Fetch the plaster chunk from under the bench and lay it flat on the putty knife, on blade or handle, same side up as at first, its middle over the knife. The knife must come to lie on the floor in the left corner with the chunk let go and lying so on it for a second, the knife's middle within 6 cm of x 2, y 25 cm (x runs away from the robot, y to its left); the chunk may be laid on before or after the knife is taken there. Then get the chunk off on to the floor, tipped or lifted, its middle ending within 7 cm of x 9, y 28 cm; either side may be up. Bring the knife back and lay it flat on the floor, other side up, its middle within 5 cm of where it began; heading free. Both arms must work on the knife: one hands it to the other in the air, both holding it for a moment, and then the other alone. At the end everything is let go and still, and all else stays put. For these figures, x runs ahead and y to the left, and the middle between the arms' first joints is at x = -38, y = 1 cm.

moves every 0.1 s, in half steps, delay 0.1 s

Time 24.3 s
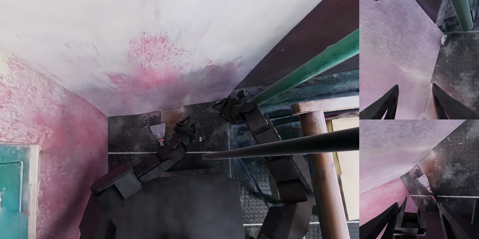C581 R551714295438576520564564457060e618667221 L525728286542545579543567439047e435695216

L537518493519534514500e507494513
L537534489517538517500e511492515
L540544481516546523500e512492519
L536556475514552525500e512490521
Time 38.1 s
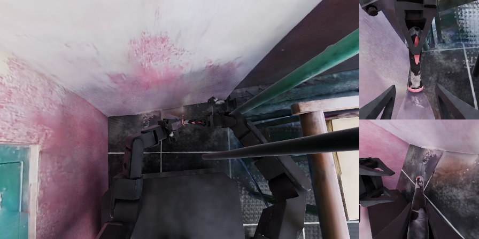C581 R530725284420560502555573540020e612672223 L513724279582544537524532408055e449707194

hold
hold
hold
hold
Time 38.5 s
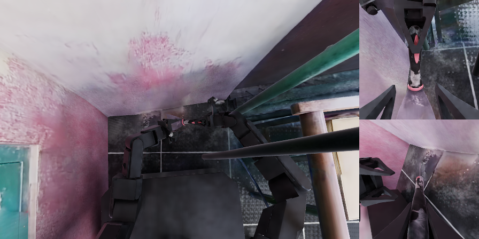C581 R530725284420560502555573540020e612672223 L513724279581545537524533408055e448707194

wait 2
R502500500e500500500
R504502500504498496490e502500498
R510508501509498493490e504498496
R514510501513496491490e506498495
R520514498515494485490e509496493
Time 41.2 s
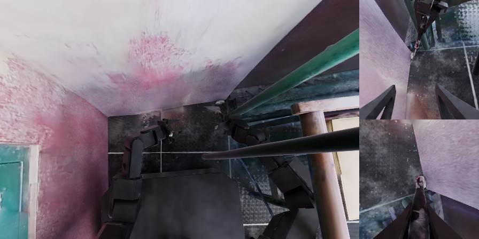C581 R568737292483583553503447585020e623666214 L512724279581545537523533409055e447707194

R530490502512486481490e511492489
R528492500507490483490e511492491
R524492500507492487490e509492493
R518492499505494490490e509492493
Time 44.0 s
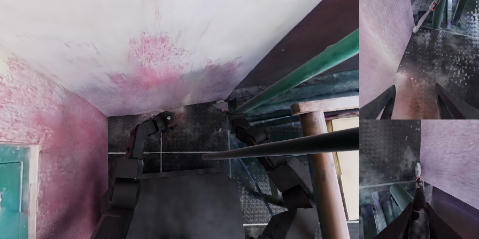C581 R576743295490581557485442580020e622668214 L507756292574557536542503409055e448701209

R483502511 L512510497
R485500509 L512504497
R492500503 L512502497
L512502495
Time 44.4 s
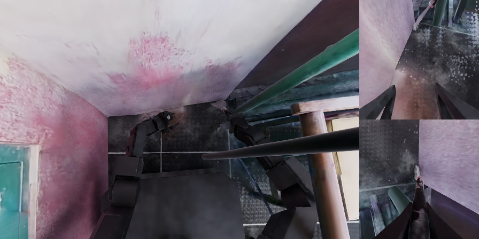C581 R574743296489581558485441580020e621668215 L507757292574557535542501409055e448700211

L512502497
L512500497
L506502499
hold
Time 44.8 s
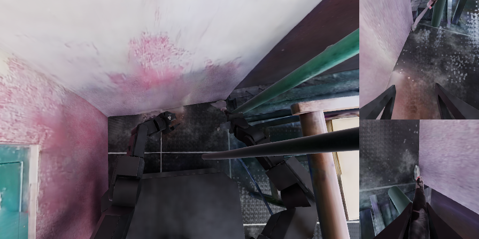C581 R574743296489581558485441580020e621668215 L509757291575557534542500409055e448700211

hold
hold
hold
R497510508
R497516514
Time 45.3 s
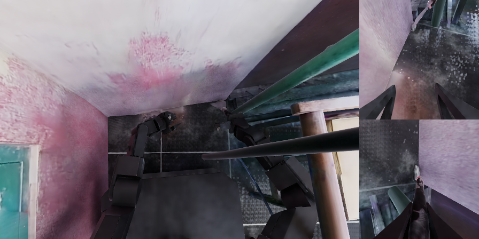C581 R574744296489581558485441579020e620668215 L509757291575557534542500409055e449700211

R497516512
R501514510
R505514508
R503514508
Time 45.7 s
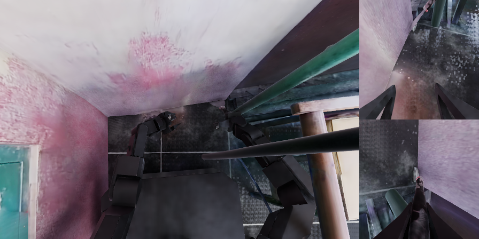C581 R573747299489581558485441579020e618670217 L509757291575557534542500409055e449700211

R500514506
R499514508
R502508504
R502506504
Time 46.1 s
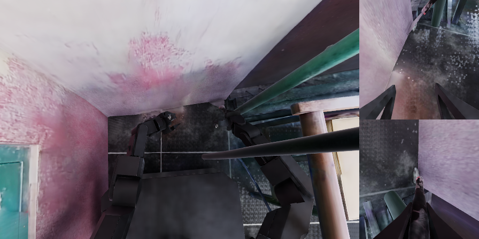C581 R573749300489581558485441580020e617671218 L509757291575557534542500409055e449700211

R502506504
R502506504
R502506504
R504506502
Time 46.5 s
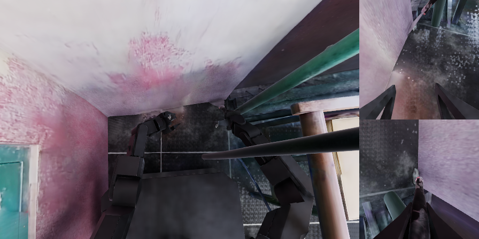C581 R573749300488581557485441580020e616671218 L509757291575557534542500409055e449700211

R504506502
R504504502
R504504502
R504504502
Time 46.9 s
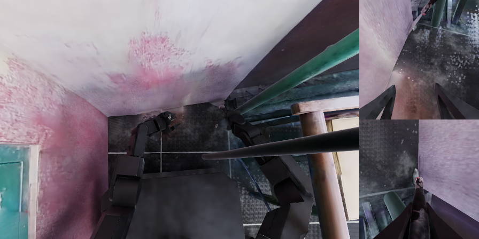C581 R573749300488581557485441580020e616671219 L509757291575557534542500409055e449700211

R504504502
R502502498498502498490
R503500492496502496490
R505498484494500498490
R508494479492500499490
R510494471490500499490
R516490473492500497490
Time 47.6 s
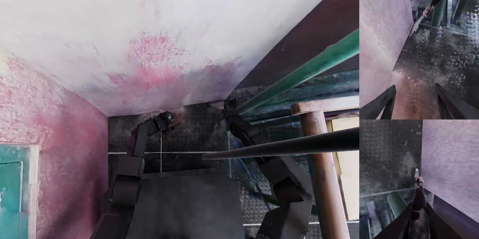C581 R571749298489584554484445582020e616671219 L509757291575557534542500409055e449700211

R522492478494502498490
R520492480494502498490
R518492479494502500490
R520492480494502500490
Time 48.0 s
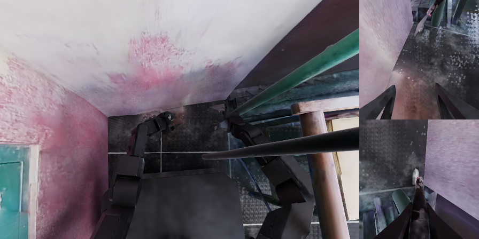C581 R572748296490585551483448584020e617670218 L509757291575557534542500409055e449700211

R521492484
R520494482496502498490
R518494477494502500490
R518498479
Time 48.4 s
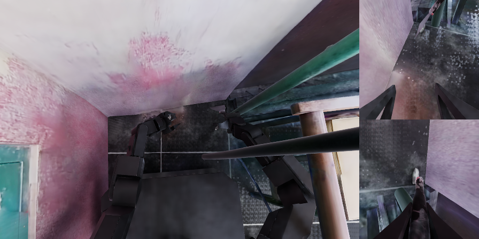C581 R572746294491587549483450585020e618669218 L509757291575557534542500409055e449700211

R521500484
R519502486
R519502486
R517502485
R517502485
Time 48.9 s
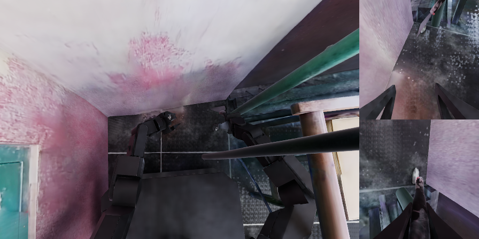C581 R573746294491587549483450585020e619668218 L509757291575557534542500409055e449700211

R515502489
R509502493
R502502494
R502502496
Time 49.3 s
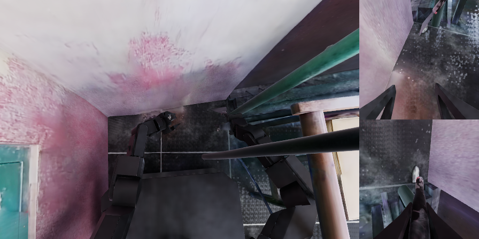C581 R575746293492587548484451586020e620668216 L509757291575557534542500409055e449700211

R502502496
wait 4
R498502500e498500504
R496500502496508502490e495500508
R491498507494516501490e491500515
R485494513492522503490e486500523
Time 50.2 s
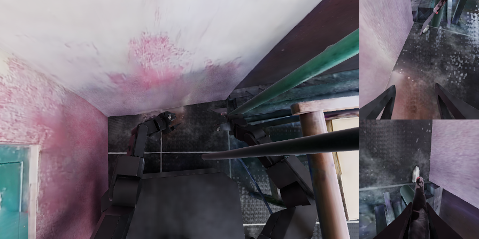C581 R575746292494588546490453588020e620667217 L509757291575557534542500409055e449700211

R479496512488526503490e482500529
R471496512486528503490e477502534
R457488514486526505490e473502540
R456480516484524505490e472500542
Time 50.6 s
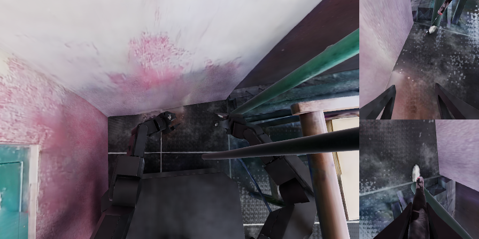C581 R574746290501593536508464593020e618667220 L509757291575557534542500409055e449700211

R463480513482524504490e473498540
R463480511482522502490e475498538
R465480511484516501490e475498534
R465482513490510503490e478498528
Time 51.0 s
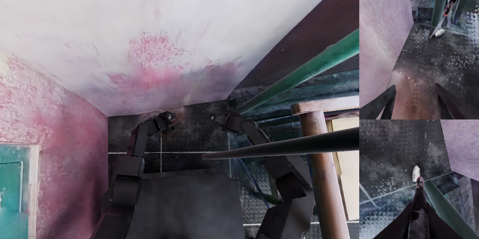C581 R571744288505598519525480595020e616666225 L509757291575557534542500409055e449700211

R471484514496506504490e482498523
R479488516e487500515
R481490516
R480490518
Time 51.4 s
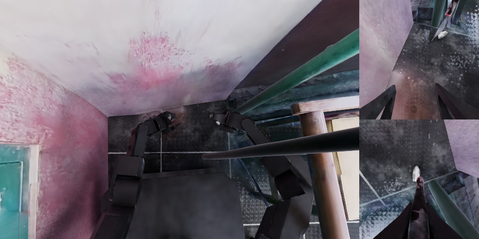C581 R569743287506599514530485594020e614666227 L509757291575557534542500409055e449700211

R480492518
R480492518
R480492518
R483490515
R491494509
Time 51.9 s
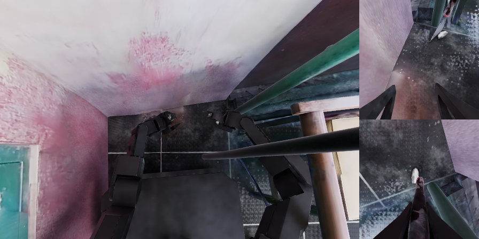C581 R567742289504599515529484594020e613666228 L509757291575557534542500409055e449700211

hold
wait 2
R516500503496508500490
R532498503492518501490
R540498503490524503490
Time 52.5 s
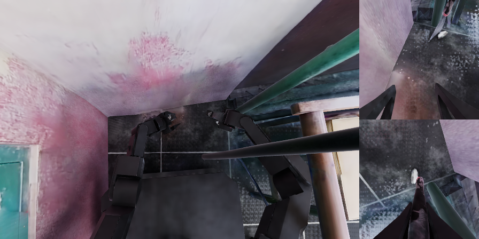C581 R568742289505599512534487593020e613666228 L509757291575557534542500409055e449700211

R542496501492526503490
R528498498490530503490
R515500493488532505490
R507504489487532507490
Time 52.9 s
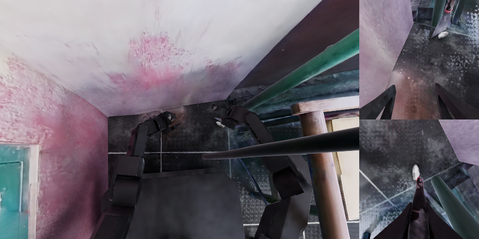C581 R572740290503600505553494585020e613666228 L509757291575557534542500409055e449700211

R497506486487532509490
R490512479487532511490
R490514477487532511490e503506492
R494512477489532511490e507500493
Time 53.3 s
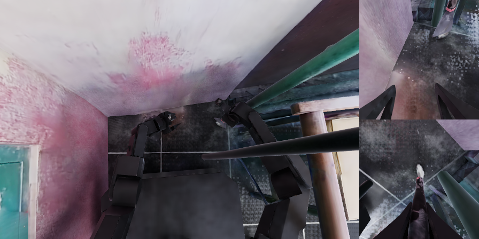C581 R570740289495600497572506569020e613668227 L509757291575557534542500409055e449700211

R500510478489528507490
R502506480491530507490
R498506478493530507490
R496508476496516506490
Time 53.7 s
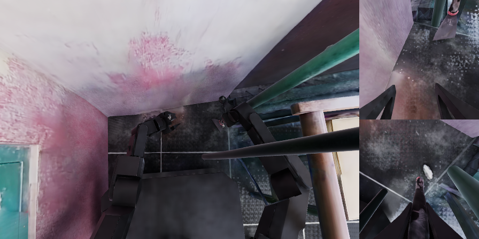C581 R570741287489599494586512550020e613669226 L509757291575557534542500409055e449700211

R498504482e510490497
R501500490e510486503
R511500491
R520492502
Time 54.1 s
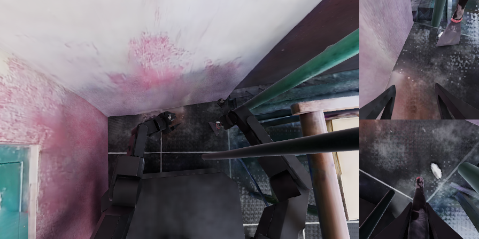C581 R567743284487599492586516549020e613669225 L509757291575557534542500409055e449700211

R518492501
R514494501
R504496500
hold
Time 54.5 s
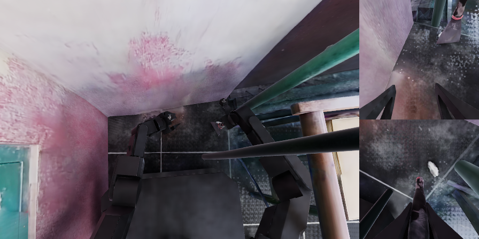C581 R569742284488599492586514549020e614668224 L509757291575557534542500409055e449700211

hold
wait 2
R504484500
R506468500
R508470505506490497490
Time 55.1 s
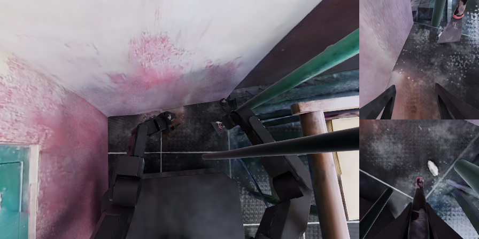C581 R570741284488599492586514549020e615667225 L509757291575557534542500409055e449700211

R505482506511478493490e515468513
R506496502511472489490e511468517
R510502497509470487490
R510506497511470487490
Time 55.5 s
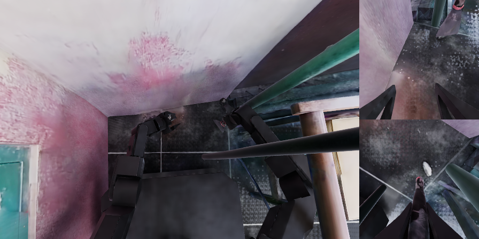C581 R571737286495600499577504563020e617662226 L509757291575557534542500409055e449700211

R508508495511470485490
R508504497511470487490
R506502499509470487490
R510506499509474487490
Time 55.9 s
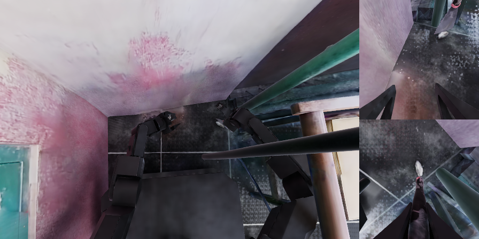C581 R574737286504600508562491578020e618660227 L509757291575557534542500409055e449700211

R508508499509474489490
R504514494505484492490e501490506
R502518494
R500518496
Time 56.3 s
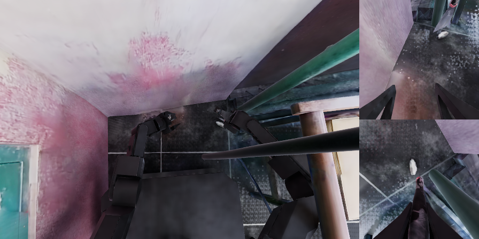C581 R574739286507599513552485584020e619658227 L509757291575557534542500409055e449700211

R502520496
R502524496
R499524494
R499520492
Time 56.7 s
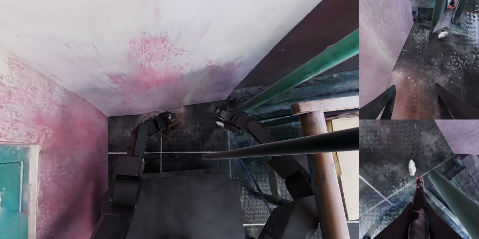C581 R575740287508599514552484584020e619658228 L509757291575557534542500409055e449700211

R493518491
R493518491
R493518491
R491516491
R489512493
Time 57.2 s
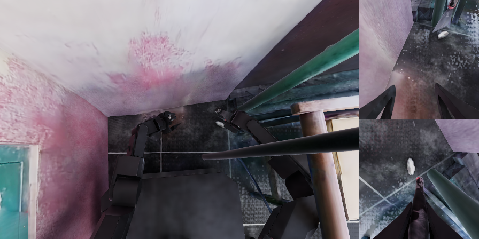C581 R576741287508599514552484584020e619658228 L509757291575557534542500409055e449700211

R490508495
R496506496
R500506496
R500504496
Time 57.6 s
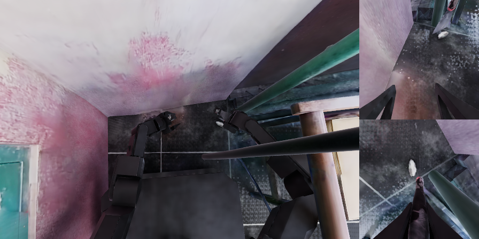C581 R575741287508599514552484584020e618659228 L509757291575557534542500409055e449700211

R498502498
hold
R498502500
R500504500
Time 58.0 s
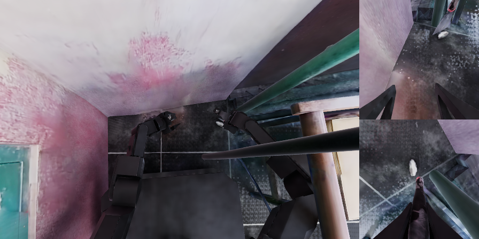C581 R574742287508599513552485584020e618659228 L509757291575557534542500409055e449700211

R500506500
R500506500
R500506500
R500506500
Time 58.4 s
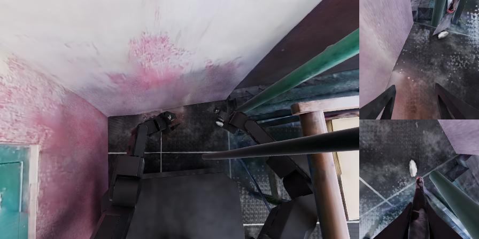C581 R574743287508599514552484584020e617660228 L509757291575557534542500409055e449700211

R502506498
R500508498
R500508498
R500506500
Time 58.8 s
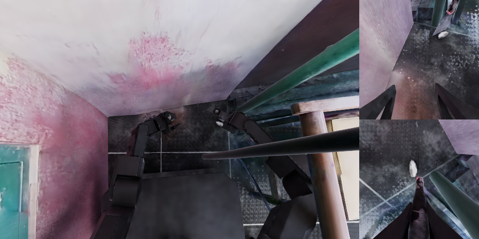C581 R574744287508599514552484584020e617660228 L509757291575557534542500409055e449700211

R502506500
R502506500
R500500500
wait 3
R498498498
R498494498
R492494495496512504490
R490494495491524507490
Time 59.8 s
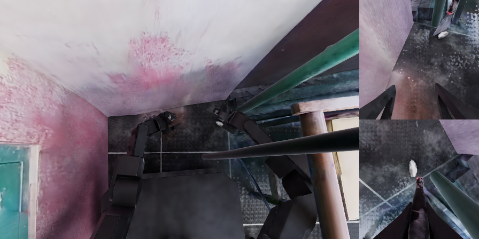C581 R575744286509599512555485582020e617661228 L509757291575557534542500409055e449700211

R482496495489526511490
R480496496491528511490
R486496497491530511490
R489496493491528511490
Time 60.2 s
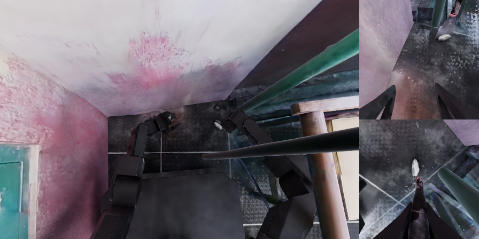C581 R572743285504600504568494573020e616662228 L509757291575557534542500409055e449700211

R490496495493528509490
R486496495493528511490
R485496493493528513490
R485498493495528514490
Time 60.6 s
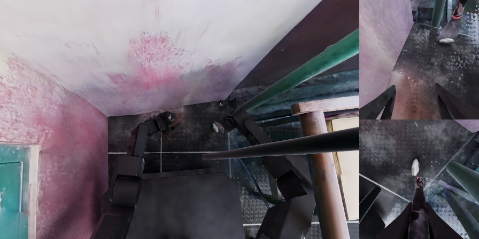C581 R570743283497600498584504555020e615665226 L509757291575557534542500409055e449700211

R483498491495528512490
R479498488495526514490e502500496
R473498488495512516490e502496502
R485498491495500510490
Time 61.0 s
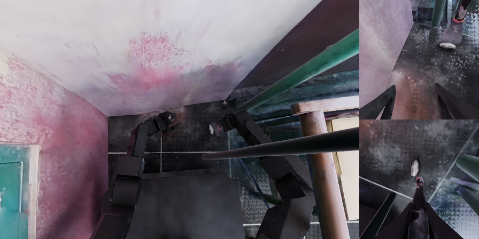C581 R566744282487599495591514539020e615667225 L509757291575557534542500409055e449700211

R490498495495500510490
R490498497497500512490
R496500500497502508490
hold
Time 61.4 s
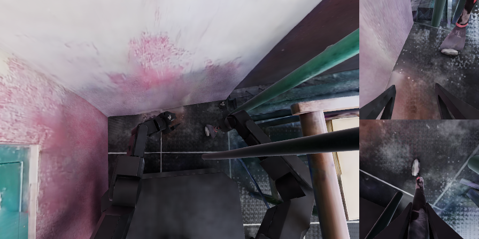C581 R564744280481598492589520540020e615667225 L509757291575557534542500409055e449700211

hold
R500496502
R500496502
hold
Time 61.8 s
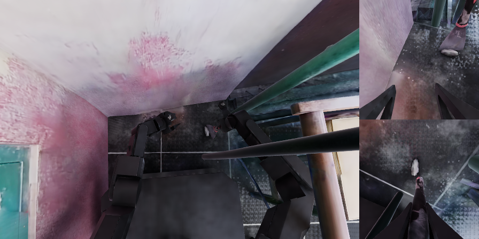C581 R564744280481598492590521539020e615667225 L509757291575557534542500409055e449700211

hold
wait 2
R496500496498504506490
R493502493495510512490
R493506493495508512490
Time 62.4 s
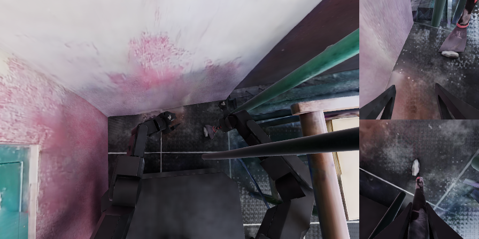C581 R563744280476597491590526536020e615667224 L509757291575557534542500409055e449700211

R492508495495502512490
R488508499495500514490
R488510499495502514490
R488512497495502514490
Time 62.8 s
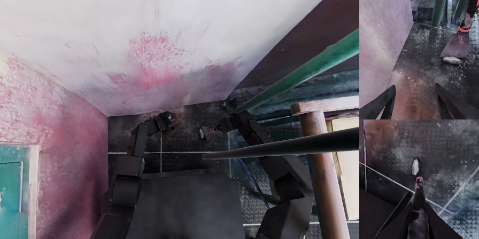C581 R561745279466593488587536534020e615668223 L509757291575557534542500409055e449700211

R490512495495500514490
R488512497495500514490e493502507
R486512497495502514490e491502509
R490510495496500506490
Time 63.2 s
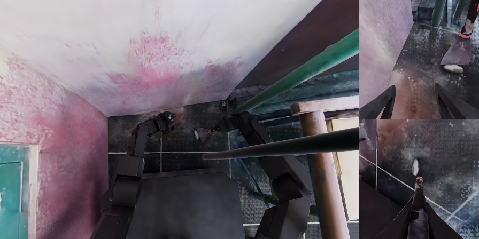C581 R558747277457589484583546531020e614670223 L509757291575557534542500409055e449700211

R488504499
R484496499500498502490
R482490499500498504490
R480486498500498506490
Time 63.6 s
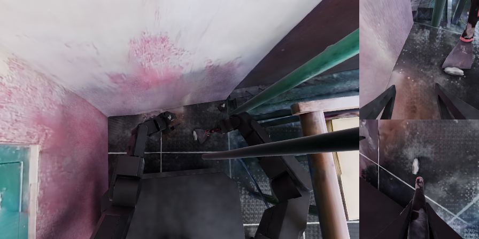C581 R557748277455588483582548530020e614670223 L509757291575557534542500409055e449700211

R478482496500496506490
R478482496500496506490
R480484498500498506490
R480492498500500506490
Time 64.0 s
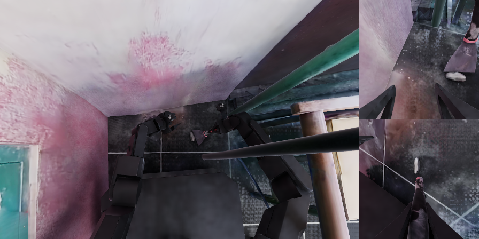C581 R555746276452586482581551530020e613670223 L509757291575557534542500409055e449700211

R478498496500498506490
R478500494500498506490
R484500495
R494500498e501494506
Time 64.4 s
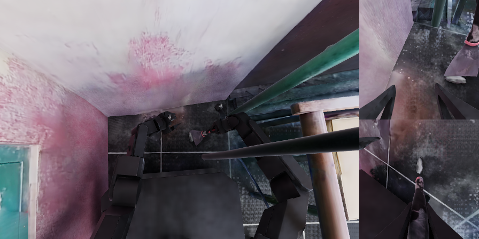C581 R552745275450584481579554529020e613671223 L509757291575557534542500409055e449700211

R496496502e501492508
hold
R503492508
R503492510
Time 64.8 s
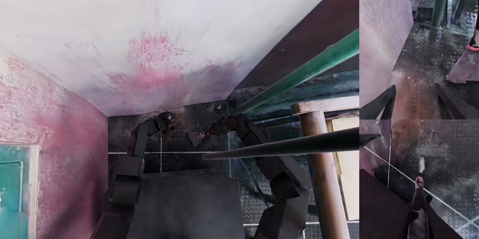C581 R551746274449584480579555529020e613671224 L509757291575557534542500409055e449700211

R501492508
R502496502
hold
R504500498
